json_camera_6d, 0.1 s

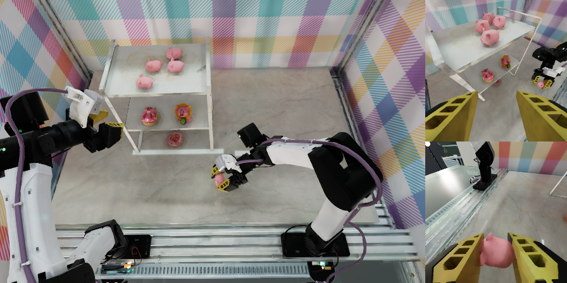R 14 130 816, -82 53 20, -40 -79 47, 37. L -255 -52 637, 54 -33 77, 79 52 -33, 58. Camera 854, -1 -50 -87
{"right": {"position": [0.014, 0.130, 0.816], "rotation": [-0.408, -0.308, -0.859, -0.398, -0.787, 0.471], "gripper": 0.037}, "left": {"position": [-0.255, -0.052, 0.637], "rotation": [0.295, -0.785, -0.544, 0.787, 0.523, -0.327], "gripper": 0.058}}

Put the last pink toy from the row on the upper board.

{"right": {"position": [0.012, 0.120, 0.810], "rotation": [-0.433, -0.334, -0.837, -0.346, -0.796, 0.496], "gripper": 0.035}, "left": {"position": [-0.255, -0.053, 0.637], "rotation": [0.296, -0.784, -0.546, 0.787, 0.524, -0.326], "gripper": 0.059}}
